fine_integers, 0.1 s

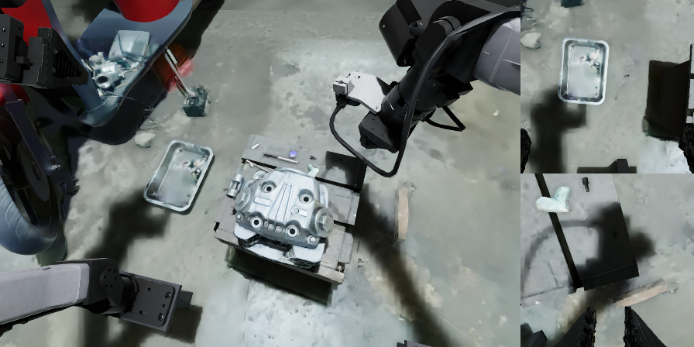R 346 -108 435, 11 20 -97, 90 -43 2, 19. L 271 359 620, 47 0 -88, 0 -100 0, 94. Camera 56 -19 849, 41 20 -89, 21 -97 -12
34562,-10828,43476,-25467,-16129,-3107,1900,27091,35921,61972,-30468,-52,-7545,9400

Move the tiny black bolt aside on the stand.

35388,-7373,41771,-23779,-18022,-2752,1768,27090,35919,61974,-30468,-52,-7546,9400
